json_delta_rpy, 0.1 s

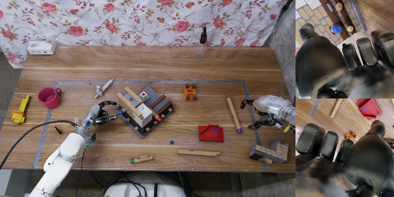R 468 -382 271, -3 26 -97, -99 -11 0, 70, tips -6 -132 242, -7 -217 242, 9 -150 145, 31 -152 139, 49 -153 126. L 560 139 104, 25 -92 -29, 80 36 -48, 87, tips -44 123 229, -45 226 226, -17 159 128, 3 163 122, 21 171 111. Camera 109 -12 1041, 49 1 -87, 2 -100 0

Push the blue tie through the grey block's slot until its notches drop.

{"right": {"grip": 0.75}, "left": {"position": {"x": 4.2, "y": -1.9, "z": 2.2}, "rotation": {"roll": 0.2, "pitch": 0.2, "yaw": -1.7}, "grip": 0.94}}
